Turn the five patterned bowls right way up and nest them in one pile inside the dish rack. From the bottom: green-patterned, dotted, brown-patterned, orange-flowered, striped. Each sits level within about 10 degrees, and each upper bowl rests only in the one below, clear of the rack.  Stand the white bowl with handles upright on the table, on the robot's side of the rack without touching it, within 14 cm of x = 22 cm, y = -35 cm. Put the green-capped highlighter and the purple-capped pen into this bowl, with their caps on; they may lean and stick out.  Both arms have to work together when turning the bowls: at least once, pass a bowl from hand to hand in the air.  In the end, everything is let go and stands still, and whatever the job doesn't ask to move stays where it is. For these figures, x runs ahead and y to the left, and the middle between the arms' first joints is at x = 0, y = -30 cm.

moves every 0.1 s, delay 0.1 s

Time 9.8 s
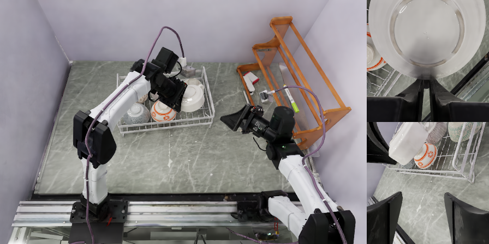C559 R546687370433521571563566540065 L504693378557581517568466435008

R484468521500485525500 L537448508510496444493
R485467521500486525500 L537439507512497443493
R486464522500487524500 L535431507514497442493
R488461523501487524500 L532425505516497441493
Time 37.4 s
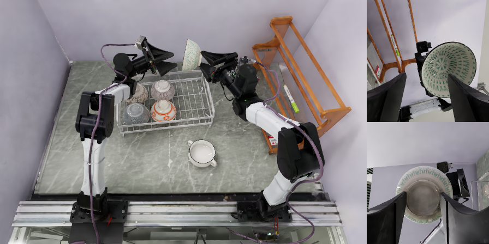C559 R523659416449493586492600503052 L498670423589477539482403485064

R500506503 L501501499
R499506503
R499506503
R499506503
R499506503
R499506503
R499505503
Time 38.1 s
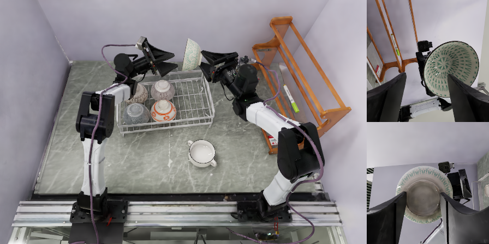C559 R523659416449493586492600503052 L498671423590478538482403486064

R499504502
R499503502
R499502502
hold
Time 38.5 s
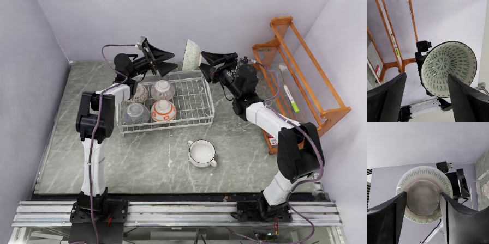C559 R523660416449495586493600501052 L498671423590478538482403486064

hold
hold
R500498500
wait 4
L502500499
L504501499
L511502498
L517504497
L523506497
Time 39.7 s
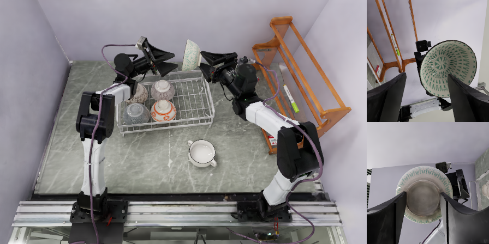C559 R523661416449495586493600501052 L499671422590478538482403485064

L526507498
L523506501
L521505503499497500500
L517505505498497500500
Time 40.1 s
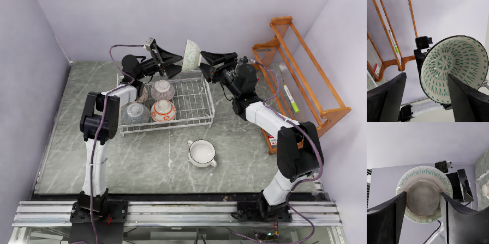C559 R523661416449495586493600501052 L507671419591477535482403484064

L515504506498496500500
L511504507497496500500
L508503508497497500500
L505503508497497500500
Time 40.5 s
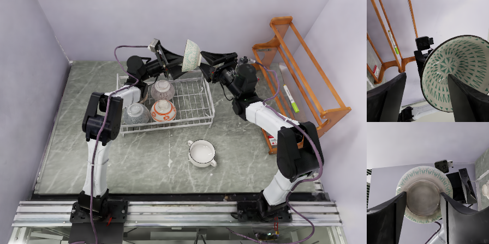C559 R523661416449495586493600501052 L511671418591477535482403483064

L503503508497497500500
L502503508498497500500
L503503507498498500500
L503503507498498500500
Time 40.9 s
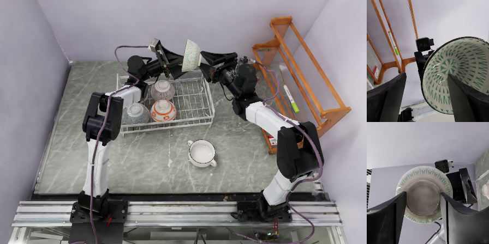C559 R523661416449495586493600501052 L511671419590477536482403483064

L503503506
L502506505
L501507503
L500507502
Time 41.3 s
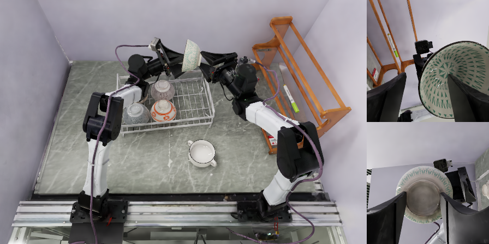C559 R523661416449495586493600501052 L512670420590477537482403483064

L500506502
L500506501
L500505501
L500504501
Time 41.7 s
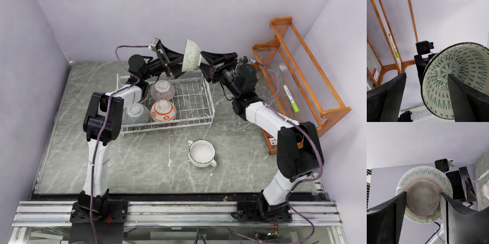C559 R523661416449495586493600501052 L512671420590477538482403484064

hold
hold
hold
hold
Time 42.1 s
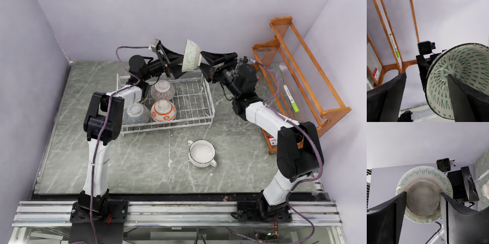C559 R523661416449495586493600501052 L512672421590478538482403485064

L500499499500500500460
L500499499500500500460
L500499499500500500460
L500499499500500500475
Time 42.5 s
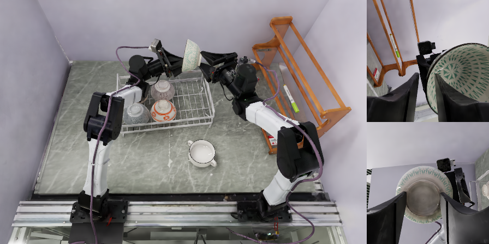C559 R523660416449495586493600501052 L512672421590478538482403485023

L500499499500500500479
L500499499500500500493
L500500499500500500495
L500500499500500500495
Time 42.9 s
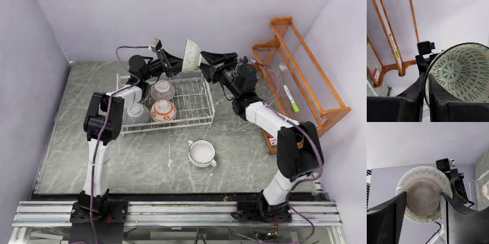C559 R523661416449495586493600501052 L512671421590477538482403485007

L500500499500500500495
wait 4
R500499499501500500523
R500499499501500500523
R500499499501500500521
R500505500
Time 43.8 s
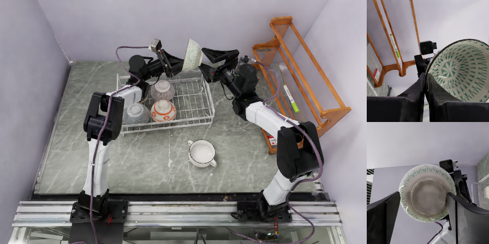C559 R523659416450493586492600504073 L512672421590478538482403485005

R500506500
R499506500
R499506500
R507507498 L496499500
R516507498 L492498500
R527511494496502492500 L488501499502501505496
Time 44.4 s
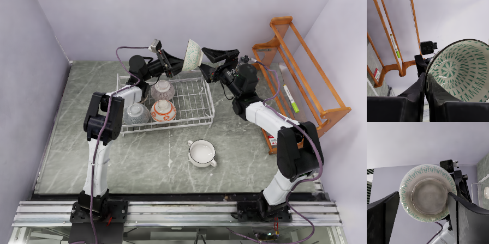C559 R523659416449493586492600504074 L512672421590478538483403485005

R539514492494505485500 L485503497503502511496
R547517489492509475500 L485507494507502522496
R548522487490511468500 L484506491510502530496
R543538487485511462500 L486500485514504535496
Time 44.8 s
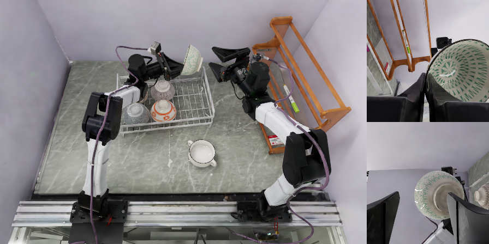C559 R535656415454497589504600505074 L510679421592490538495401487005

R541550490481512459500 L490497481516506538496
R545553493479512457500 L491498481516507539496
R548551491479511457500 L490504481514507540496
R551547488478509457500 L489510480512506541496
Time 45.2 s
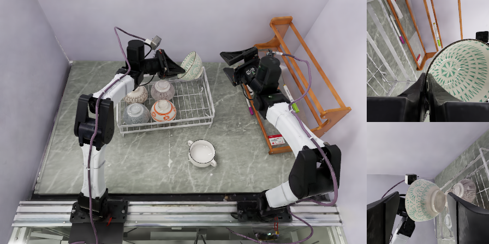C559 R545661413465518592536593496074 L507682419591518536529408475005

R551545485477506457500 L490513477511507542496
R551544482475503457500 L490514476511507542496
R551545481474501457500 L488517478510506542496
R551551480471500457500 L486522481509505542496
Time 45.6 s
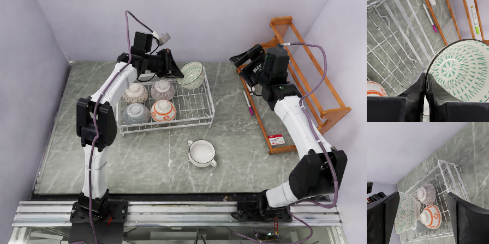C559 R558664412481537591566573484074 L506685414580549536560430462005

R551557479468500457500 L484525484508504541496
R551558477466499457500 L484525488506503537496
R552554476467499457500 L484523490505503533496
R553548474467497458500 L486515495504502524496
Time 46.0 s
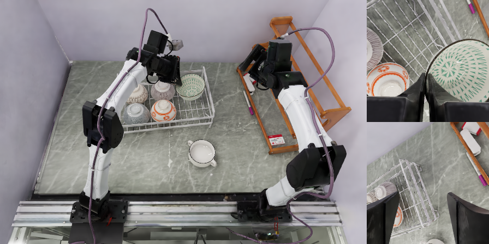C559 R570671410498556583588541475074 L504691408558572538579461453005

R553545473466496460500 L489508499504501517496
R553541472465494461500 L492500503503500509496
R553539472464492463500 L496496505503500504496
R552538470462490465500 L500494505
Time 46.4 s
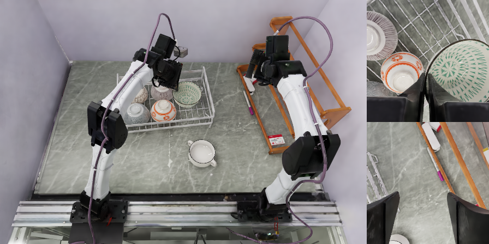C559 R582678408516570570597503474074 L501695406544581539584478451005

R552535469461489466500 L502494504
R550533468460488467500 L503494503
R549531467459488468500 L504494503
R544527468462489471500 L503496502
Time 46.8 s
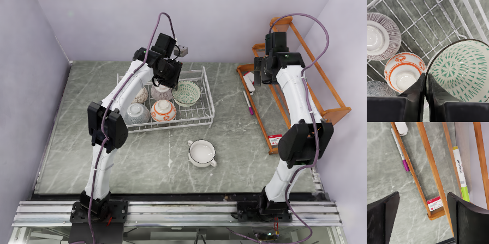C559 R594684406531579553595471488074 L500694407543581540585480451005

R541523469465490474500 L503498501
R533517471471493479500 L502500499
R526512474476495483500 L502501499
R519509478482498488500 L502500499
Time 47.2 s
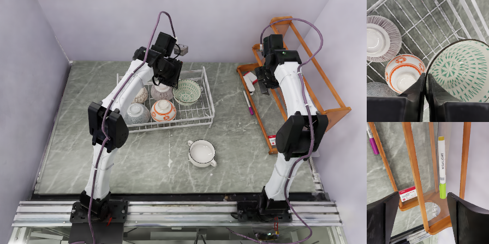C559 R603689402543582539587451506074 L501694408543581541585480451005

R514508480485500491500 L502500499
R511508481487501494500
R510509482487501495500
R510510482488502495500
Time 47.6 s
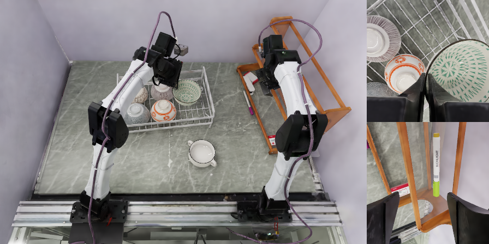C559 R605688402545581537585448510074 L501694408543581540584479451005

R509510482488502495500
R508510483489502496500
R506508486491501497500
R503505489493501498500
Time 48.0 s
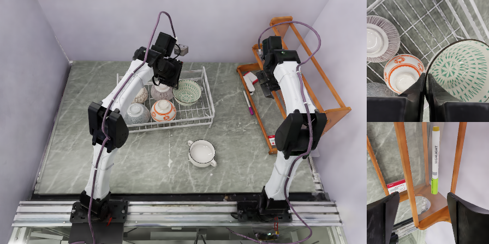C559 R607690399548581532583446513074 L501693408544580540584479450005

R501502493496500499500
R500501496
hold
hold
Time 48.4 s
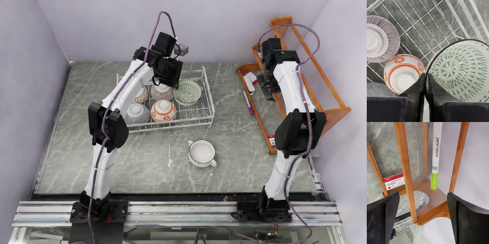C559 R608691397550582527582445515074 L501693408544580540584479450005

hold
hold
R499500501501500501460
R499500501501500501460
R499500501501500501463
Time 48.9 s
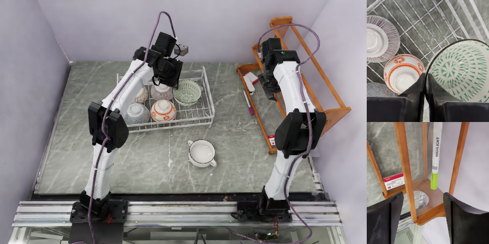C559 R608691397550582527582445515049 L501693408544580540584479450005

R499500501501500501489
R499500501501500501493
hold
hold
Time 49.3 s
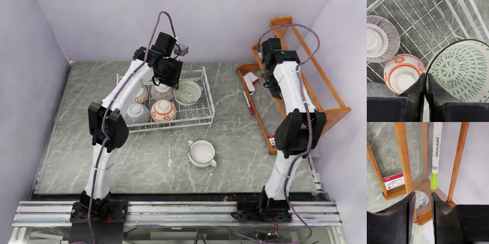C559 R608691397550582527582445515025 L501693408544580540584479450005

hold
R502502501 L501503501
R505503501 L502507503
R511508502500501500500 L506517507
R516511502 L509526511
R519513503 L512536515
R521516504 L513542517
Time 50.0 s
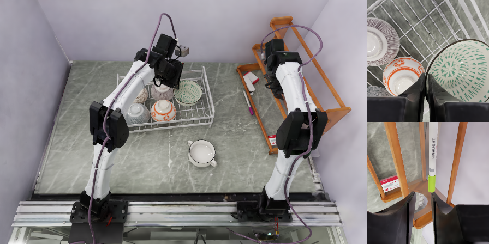C559 R612693397551582526582445514025 L503697409544580540584479450005

R519515505 L510542515
R517512506502498501500 L508537513
R510507506502497501500 L505522510
R507506506502497501500 L504517508503499499496
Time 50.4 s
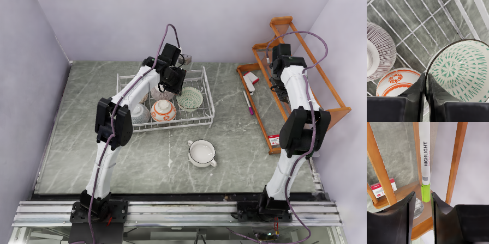C559 R618698397551582524582445514025 L505710411543582538584478450005

R505505505502497501500 L503515507503499499496
R504505504502498501500 L502516504
R504506503 L501512503
R503505504 L501508505
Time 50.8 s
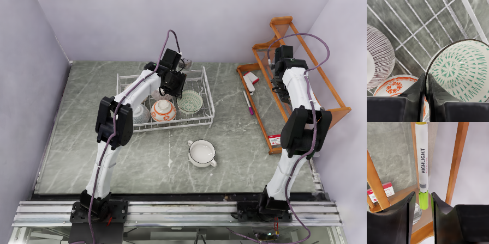C559 R621700398551582525582445515025 L505717412543582538584478450005

R502505504 L501504505
R502505504 L501502504
R503507503 L500502503
R503508503 L499502502
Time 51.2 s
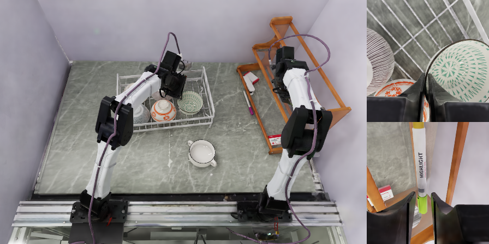C559 R622701399551582527582445514025 L506718413544581539584478450005

R503508502 L498502501
R503509502 L497502500
R502509501 L497502500
R500509500 L497502499
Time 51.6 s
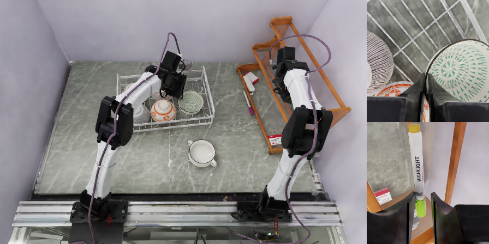C559 R623702400551581528582444514025 L507719414545580540584477450005

R499509499 L496502499
R499509498 L496502499
R499509498 L496502499
R499509498 L496502498
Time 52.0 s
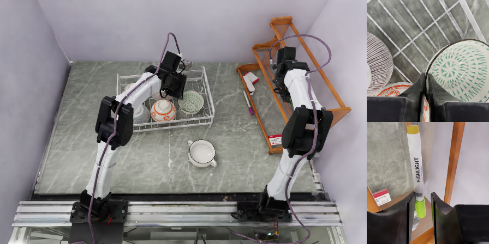C559 R623702400551581528581444514025 L507719414546579540584477450005

R499509498 L496501498
R499509498 L497501498
R499508498 L497501498
R499508498 L497501498
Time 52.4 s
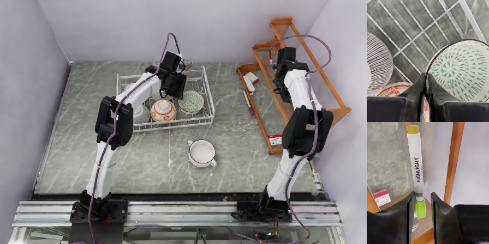C559 R623702400551581529581443514025 L507719414546579540584477450005

R499508498 L497501498
R499508498 L497501498
R499508498 L497501498
R499508498498500502495 L497501498499500501536
R499508498498500502495 L497501498499500501536
R499508498498500502490 L499500499499500500530
R499506497498500501491 L503497502
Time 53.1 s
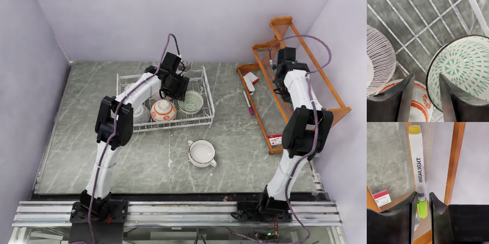C559 R623702400551581529581444514019 L505720413542582539585480451039

R499506497498500501492 L505495503502501497500
R500504498498500501494 L505495504502501497500
R500504498498500501495 L505495503502501497500
R500504498498500501495 L505495504502501497500
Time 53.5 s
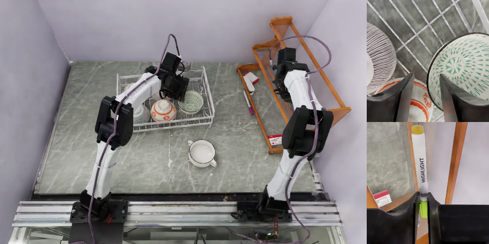C559 R623703400550581529582444514012 L505720412542582539585480451040

R498503498498500499505 L505492503502501497500
R497501498499500498500 L504489502501501497500
R496497498500500495500 L501481501
R495493498501500492500 L499472501
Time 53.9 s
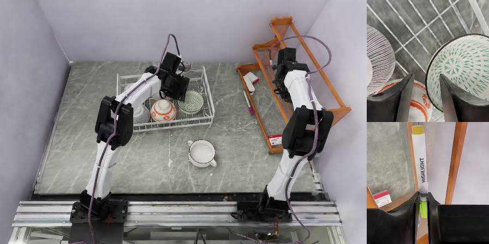C559 R623703400551581529582444514012 L505720412543581539584479451040

R494487498502500487500 L498463500
R494481497503501484500 L497460498
R494476498503502484500 L496469496
R495473498503502485500 L495478494
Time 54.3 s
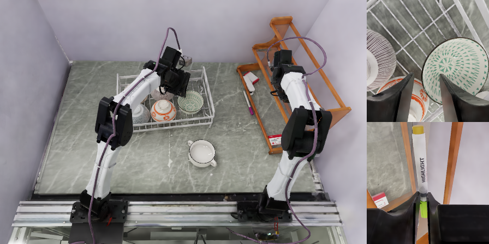C559 R623702400558576530576437513012 L506712414545580540584478450040

R496470499503502487500 L495485494
R498467499504503486500 L495487495
R499466500505504487500 L496486497
R500464501506504486500 L497486499
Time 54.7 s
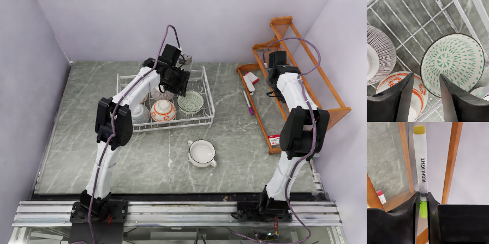C559 R622701399562573528573433514012 L505710412544581539584478450040

R500463503506504486500 L497486500
R500463504506503487500 L497486500
R499465505507503488500 L498487500
R499466506507502490500 L497488500
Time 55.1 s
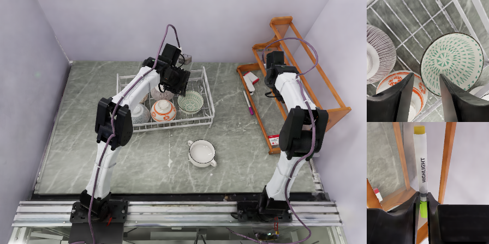C559 R623700398567570526569429513012 L505710412544581539584478450040

R498467506507502491500 L498489500
R498468507507502492500 L498491501
R498468507507501492500 L498494500
R498468508508501492500
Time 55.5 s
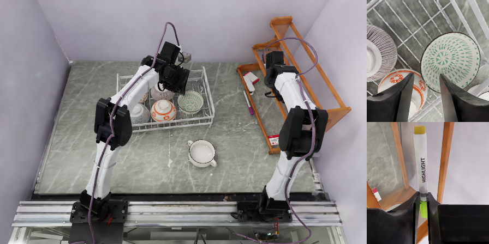C559 R623699398568569526568428513012 L505707412545580539584478450040

R498471506507501492500
R501477503505502494500 L500503500
R503484500504502496500 L501503500
R504490498502502497500 L501503500
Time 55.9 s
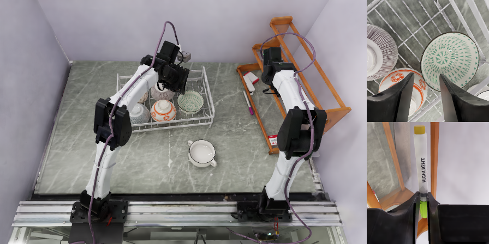C559 R621694400571564529564424509012 L505706412545580540584478450040

R503495497 L501503500
R502497497 L501502500
R501498498 L501502500
R500499498 L501502500
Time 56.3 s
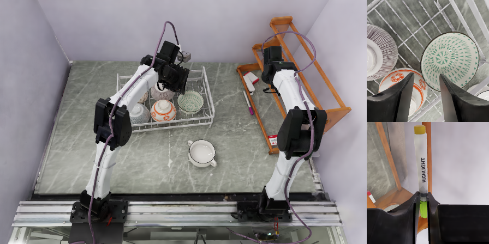C559 R622692400573562529562422508012 L505706412545580540584478450040

R500499498 L501502500
R500499498 L501502500
L501502500
R500502499 L501502500
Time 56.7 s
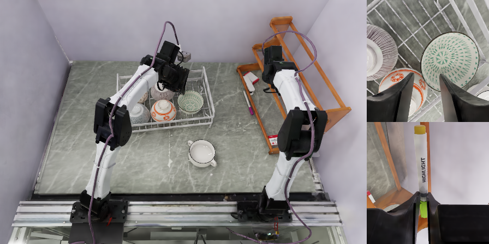C559 R622691400573561529562422507012 L505706412545580540584478450040

R500503499 L500502500
R500504499 L500502500
R500504500 L500502500
R494503496498498502500 L490501496500495502523
R489502493497496503500 L480500491500491503523
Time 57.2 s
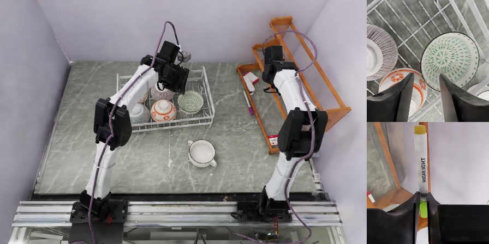C559 R622691400573561529562422507012 L505706412545580539584478450043

R474501484494491507500 L456498481500482506517
R458498477491486510500 L437489476502474508500
R440498470488480514500 L423482477505467510500
R431499465485477516500 L418479480507464511500
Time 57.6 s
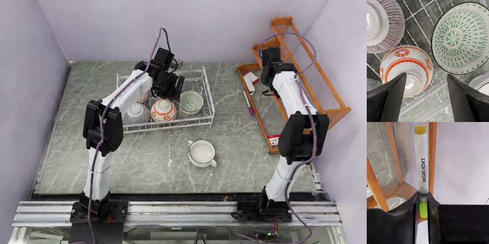C559 R616689395569566531565425515012 L494708402535585540590481461063

R429508461483476517500 L418485480506462511500
R430515458481476517500 L417493477503462512500
R432526456479476517500 L429500480502467511500
R432531456479477517500 L441502483501473510500
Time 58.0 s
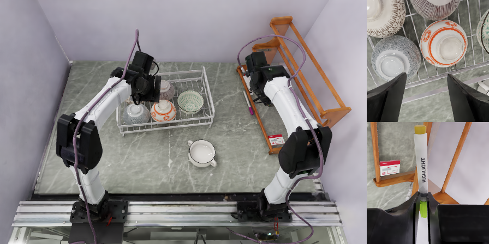C559 R596688385551577537568437538012 L471700395513584552599491491063

R432534457479477517500 L462505488500482508500
R431535457480477517500 L477507492498488506500
R431535458481478518500 L485508495498492505500
R431535457481478518500 L488509495497494504500
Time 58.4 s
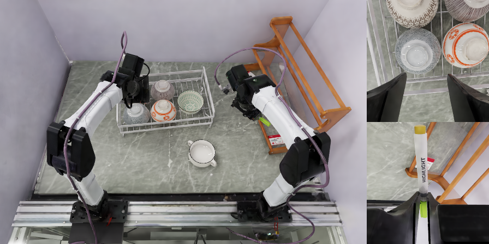C559 R577696373532589533563454563012 L462699393501583555600495506063

R431533457481478518500 L489509495498495504500
R430533456481478518500 L489509495497495504500
R430532456481478518500 L490508495498496504500
R430531457482479518500 L493505497498497503500
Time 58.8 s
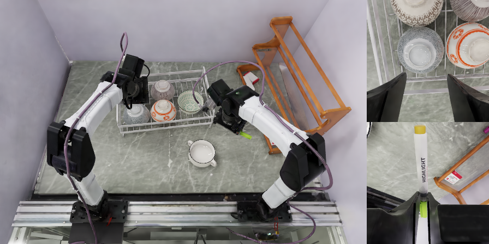C559 R558704361513597523552474581012 L461700392498584554600497509063

R436527464484481517500 L496504499
R443525468485484515500 L498502500
R456522477487488512500
R466521482489491509500
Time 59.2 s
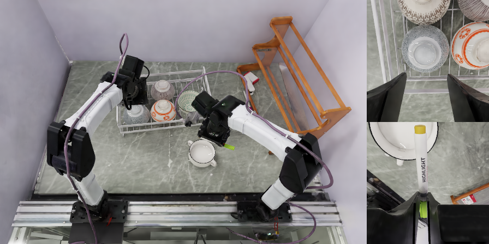C559 R542709351497599513539489591012 L459701391495584553599499511063

R477518488491493506500
R484515491493495504500
R487513493494496503500
R489513494494496502500
